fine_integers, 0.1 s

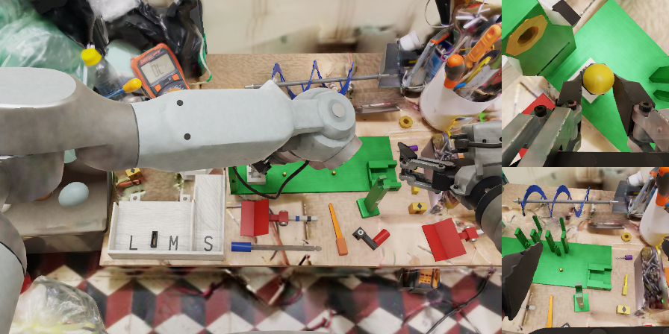R 422 -212 286, 81 12 -57, 14 -99 0, 92. L 493 42 76, 27 27 -92, 71 -70 0, 25. Camera 103 46 844, 44 1 -90, 1 -100 -1
42236,-21189,28567,-27218,-1941,-14162,9220,49321,4197,7559,-27168,-11375,-5440,2463

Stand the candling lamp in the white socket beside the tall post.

42236,-21189,28567,-27218,-1941,-14162,9220,49259,4303,6754,-26999,-11682,-5411,0
